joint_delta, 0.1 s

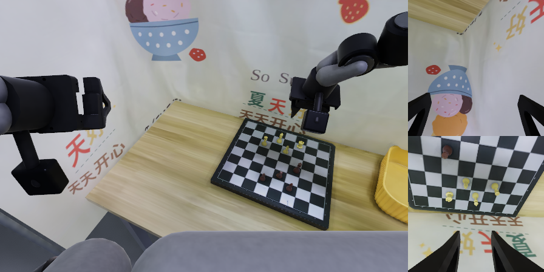R joints 43 124 80 -123 10 -33 -74, 468 -191 208, 25 -3 -97, 29 96 4, 32. L joints 52 70 126 -141 6 -67 -68, 322 263 343, 78 0 -62, -4 100 -4, 89. Torso joints 560. Base. Camera 61 60 542, 70 0 -71, 0 -100 0

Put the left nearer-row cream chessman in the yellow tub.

R492603422566535504553499
